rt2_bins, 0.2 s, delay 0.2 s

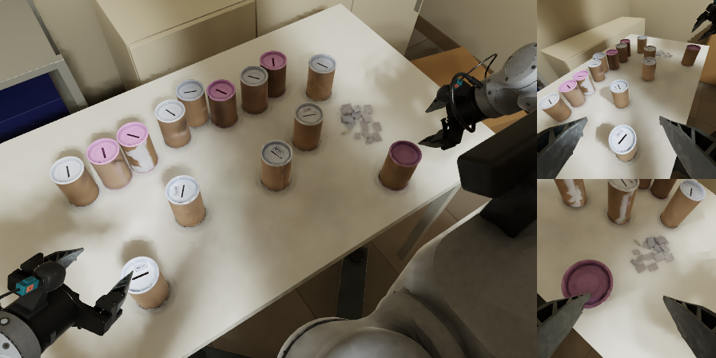R 318 -334 152, 49 18 -85, 61 -78 18, 82. L 321 357 275, 51 -65 -57, -82 -57 -8, 83. Camera 8 273 852, 46 -29 -84, -54 -84 0

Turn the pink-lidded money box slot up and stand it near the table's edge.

0 126 135 127 117 141 141 3 122 106 129 126 119 110 0
